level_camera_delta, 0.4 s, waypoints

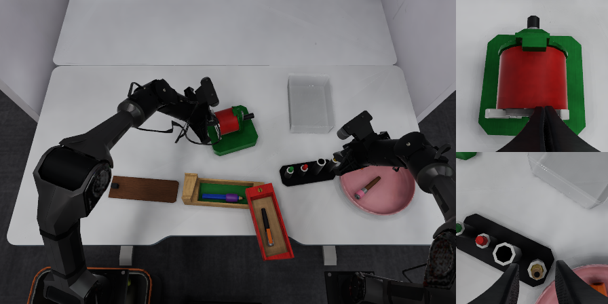R 293 743 330, -29 87 39, 81 1 59, 28. L -40 760 431, 54 82 17, 31 -1 -95, 0. Camera 876, 0 91 41, 100 0 0

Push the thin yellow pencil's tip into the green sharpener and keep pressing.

R499499500500500500499 L505498495501501500500
